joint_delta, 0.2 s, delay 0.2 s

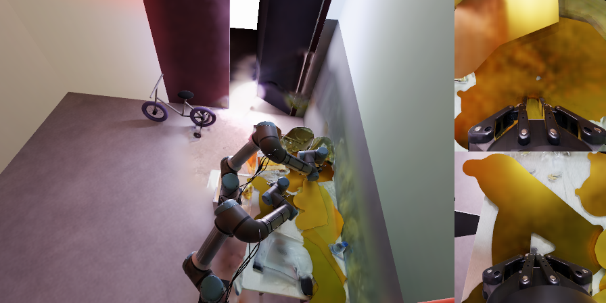R joints 141 -53 87 -123 -89 128, 314 299 15, -4 -2 -100, 97 22 -4, 0. L joints 103 -58 98 -130 -90 92, 579 580 14, 0 0 -100, 98 20 0, 31. Camera 102 -463 1626, -9 58 -81, 99 16 0

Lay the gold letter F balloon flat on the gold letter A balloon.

R500462564472500500500 L500500500500500500470
